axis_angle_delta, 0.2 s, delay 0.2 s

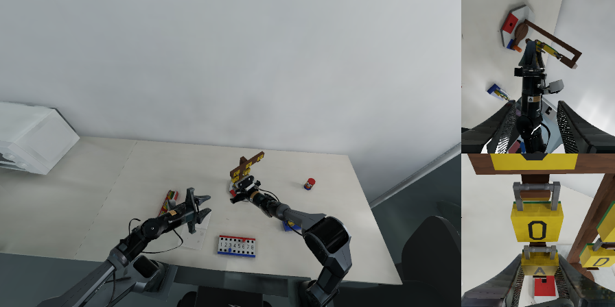R 386 10 127, 63 59 -51, 68 -74 -1, 33. L 222 121 259, 64 -61 -46, 63 8 77, 49. Camera -56 18 917, 63 4 -78, 10 -100 2

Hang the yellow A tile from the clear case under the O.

right position: -0.1 0.2 -0.3; rotation: -0.49 0.22 0.84 0.4; gripper: 2.3
left position: 0.0 0.0 0.0; gripper: 5.0
